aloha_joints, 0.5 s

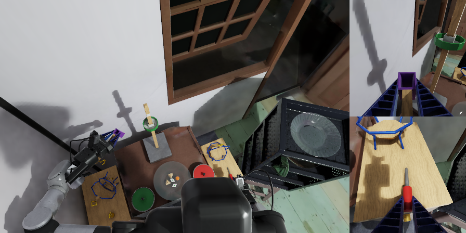R joints 18 -25 16 -81 35 -5 -37, 282 -286 15, 80 15 -58, 19 -98 0, 16. L joints -12 89 -37 -87 25 -39 39, 470 350 373, 77 -60 -21, -61 -79 3, 29. Camera 48 59 1342, 46 -1 -89, -4 -100 -1
[-0.216, 1.547, -0.654, -1.513, 0.438, -0.672, 0.673, 0.28, 0.314, -0.439, 0.273, -1.413, 0.609, -0.095, -0.646, 0.15]

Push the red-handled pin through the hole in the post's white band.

[-0.216, 1.547, -0.654, -1.513, 0.438, -0.672, 0.673, 0.00, 0.387, -0.598, 0.358, -1.675, 0.548, 0.077, -0.576, 0.00]
